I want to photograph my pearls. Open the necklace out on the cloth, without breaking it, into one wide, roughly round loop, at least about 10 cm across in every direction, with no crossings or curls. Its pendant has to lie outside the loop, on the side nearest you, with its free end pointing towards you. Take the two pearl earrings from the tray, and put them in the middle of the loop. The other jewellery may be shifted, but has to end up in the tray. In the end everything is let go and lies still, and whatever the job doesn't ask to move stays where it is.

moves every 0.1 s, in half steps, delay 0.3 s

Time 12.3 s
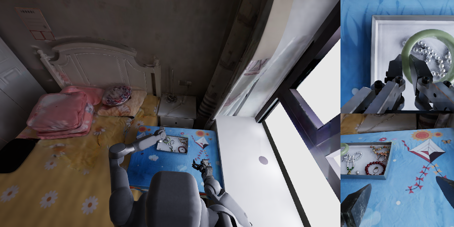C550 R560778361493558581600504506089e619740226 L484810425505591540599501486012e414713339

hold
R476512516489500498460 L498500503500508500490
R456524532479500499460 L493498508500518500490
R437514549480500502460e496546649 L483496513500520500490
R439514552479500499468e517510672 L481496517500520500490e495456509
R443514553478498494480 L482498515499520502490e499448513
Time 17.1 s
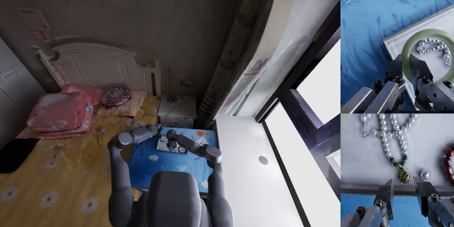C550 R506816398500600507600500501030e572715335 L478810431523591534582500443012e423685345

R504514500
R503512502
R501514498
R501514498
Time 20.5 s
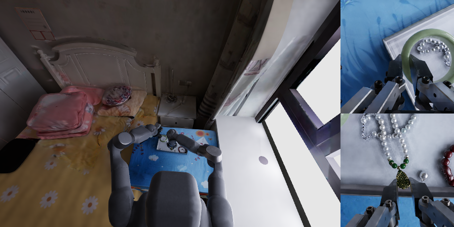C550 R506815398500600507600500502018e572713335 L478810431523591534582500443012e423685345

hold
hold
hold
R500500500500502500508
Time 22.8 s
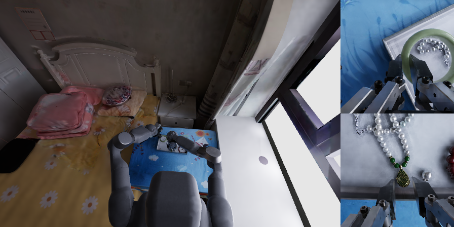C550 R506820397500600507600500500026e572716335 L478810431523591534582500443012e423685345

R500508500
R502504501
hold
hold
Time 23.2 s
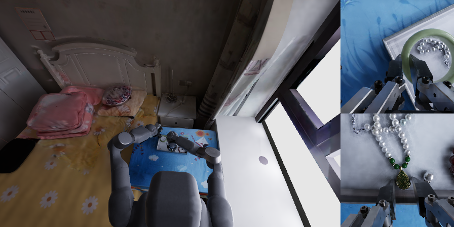C550 R506822397500600507600500500026e571716335 L478810431523591534582500443012e423685345

R500502500500500500495
R500502500500500500495
R500502500500500500495
R500500500500500500495
R498500499500500500495
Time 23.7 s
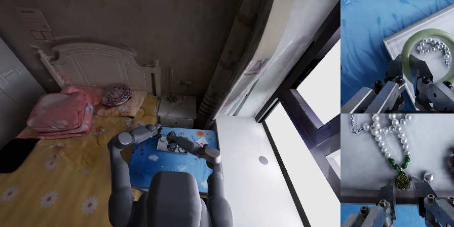C550 R506822397500600507600500500024e571717335 L478810431523591534582500443012e423685345

R498500499500500500495
R500500500500500500495
R500500500500500500495
R500500500500500500495
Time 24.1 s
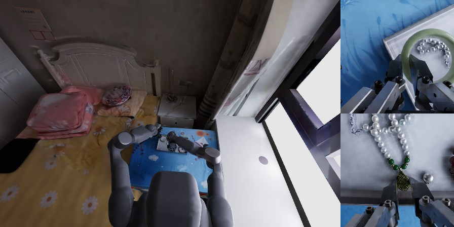C550 R506822397500600507600500500019e571717335 L478810431523591534582500443012e423685345

R500500500500500500508
hold
hold
hold
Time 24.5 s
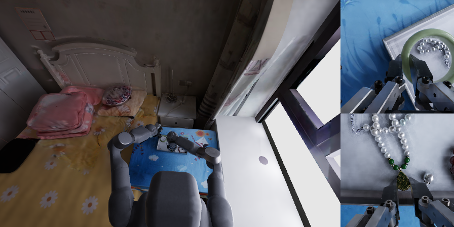C550 R506822397500600507600500500019e571717335 L478810431523591534582500443012e423685345

R500492500
R500486500
R500468507503500499500
R503454515505500499500
R500448519509500501500
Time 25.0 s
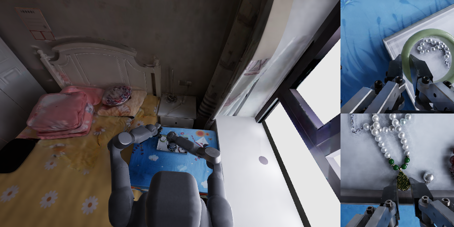C550 R506822397500600507600500500019e571716335 L478810431523591534582500443012e423685345

R500448519508500502500
R503468511
R500484507
hold
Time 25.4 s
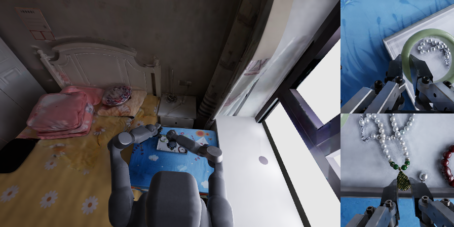C550 R506814399500599510600500500019e573713335 L478810431523591534582500443012e423685345

hold
hold
R501462503507502500500
R501426505514502499500
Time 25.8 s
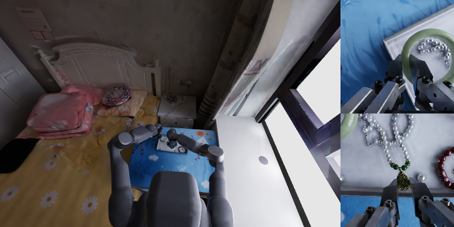C550 R507812400500599512600500500019e575711335 L478810431523591534582500443012e423685345

R498418511518500501500
R497430512518500501500
R501438514516500500500 Le514490504
R503436515516500500500 Le516488505
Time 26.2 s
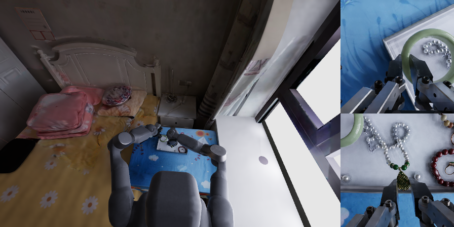C550 R507803401500598518600500499019e578708335 L478810431523591534582500443012e423685346

R505436519516502500500
R504436516516502500500 L496500502
R504436514514500499500e517458498
R504436509514500499500e517454498
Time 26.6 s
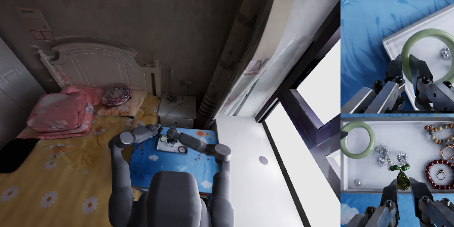C550 R507791404501596528600500498019e583703335 L478810431523591533582500443012e424684346

R509434505514502499500
R510436499514502499500
R511436490512500500500 L513508494500488500490e512498503
R512436484 L524516486500476500490e514506504
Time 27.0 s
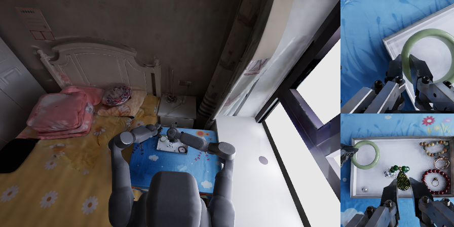C550 R508779406501593538600500496019e586696334 L478810431523591533582500443012e425684346

R520428474502502501500 L534522478499476502490
R524420470e531446483 L531524479500474500490
R529436463e538448478 L525528482498486499490
R537458457503502499500 L518534485
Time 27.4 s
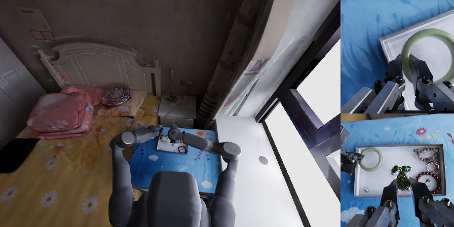C550 R511767403502590543600500496019e591690332 L480811431518591536588501453012e426684346

R542486444 L508530495
R544498438500502500500 L504526498
R541504438e548480466 L500516500e496522500
R538504443e543474467 L498512499e492518498
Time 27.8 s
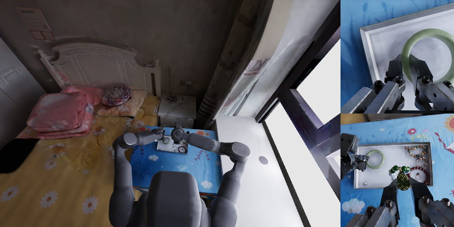C550 R518756394502590543600500494019e600682327 L485818428516592537592500461012e429689347

R533502457 L498508499
R529502463 L498508496
R519502472 L496506495499500502514
R517500480e514478485 L497506494499500502512
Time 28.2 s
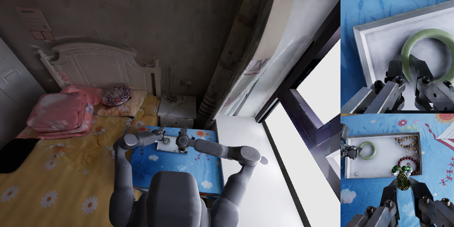C550 R524757384503590543600501493019e608680322 L485819428516591538592500461012e429692347

R509498489e505472491 L497500494499500502513
R506498497 L499494495500500500506
L498464496
L497440498
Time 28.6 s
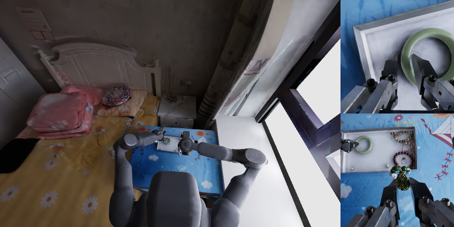C550 R528757379502590543600501493019e612678318 L485820428516591538592500461022e428691347

Re497482498 L496436486495494501500
Re496478500 L493450468488490505500
L485472438475482506500
L478488420467474509500e490488497
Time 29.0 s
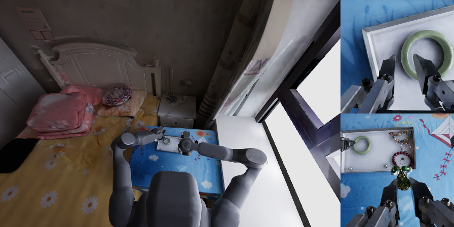C550 R528758379502590543600501493019e612676318 L484811427514592536593500463025e426686346

L477496417466472510500
L482500420467474509500
L487506439484486504500
Re496486500 L492510463e467518492
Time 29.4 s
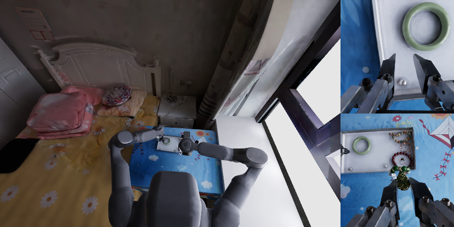C550 R529757379503590543600500493019e611674317 L480808414505598521597500477025e424682346

Re496486500 L495510474e472520493
L505506484
L502500497
hold
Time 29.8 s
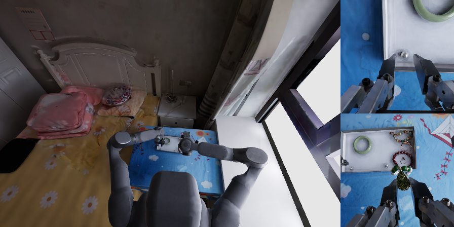C550 R528757379502590543600501493019e611673317 L477809404501599511599501487025e422682345

hold
hold
hold
hold
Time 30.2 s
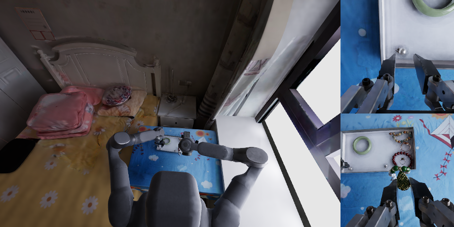C550 R528757379503590543600500493019e611672317 L478809402501599511599500486025e420684345

hold
hold
hold
hold
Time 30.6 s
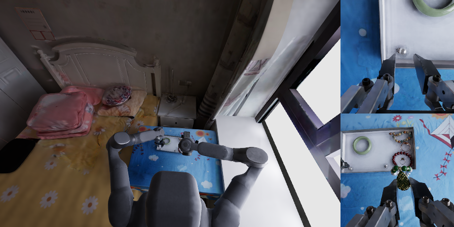C550 R528757379503590543600500493019e611672317 L478809402501599511599500486025e420684345

hold
hold
hold
hold
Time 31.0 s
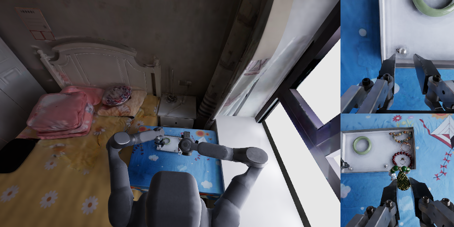C550 R528757379503590543600500493019e611672317 L478809402501599511599500486025e420684345

hold
hold
hold
hold
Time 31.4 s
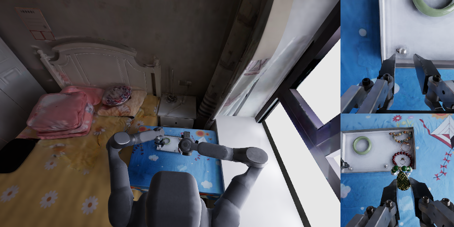C550 R528757379503590543600501493019e611672317 L478809402501599511599500486025e420684345

hold
hold
hold
hold
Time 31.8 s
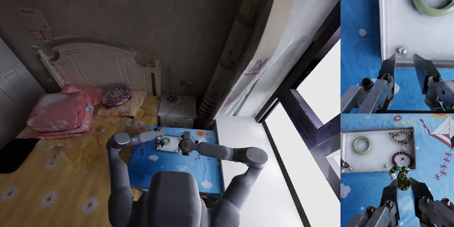C550 R528757379503590543600501493019e611672317 L478809402501599511599500486025e420684345

hold
hold
hold
hold
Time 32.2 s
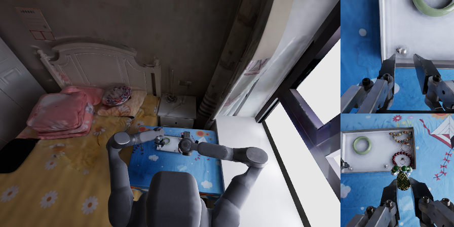C550 R528757379503590543600501493019e611672317 L478809402501599511599500486025e420684345

hold
hold
hold
hold
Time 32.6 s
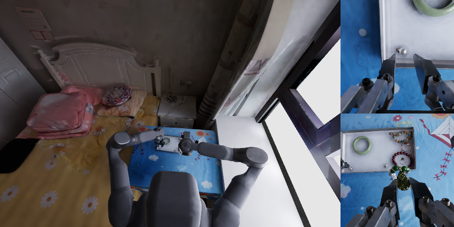C550 R528757379503590543600501493019e611672317 L478809402501599511599500486025e420684345

hold
hold
hold
hold
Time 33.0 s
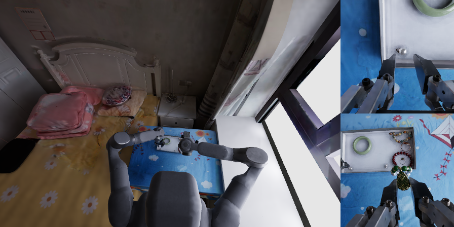C550 R528757379503590543600501493019e611672317 L478809402501599511599500486025e420684345

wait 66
R500516500
R500532500
R500540496
R500538496
R500534488493502500500
R500534481486502501500
R499542474483502502500
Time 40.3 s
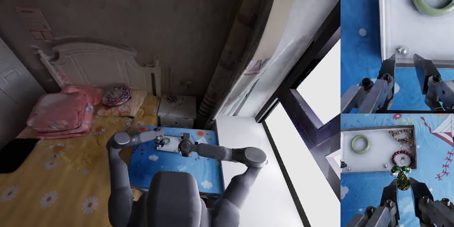C550 R528762379502590543600501493019e611674318 L478809402501599511599500486025e420684345

R499552467483504502500
R496566451483504502500
R496574444483502502500
R497578431481502500500e502556504
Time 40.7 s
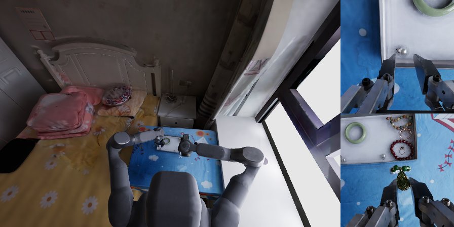C550 R528770375502594535600501492019e610677319 L478809402501599511599500486025e420684345

R496576424481502500500e503562502
R491576420483502502500
R493574422483502502500
R494576420483502502500
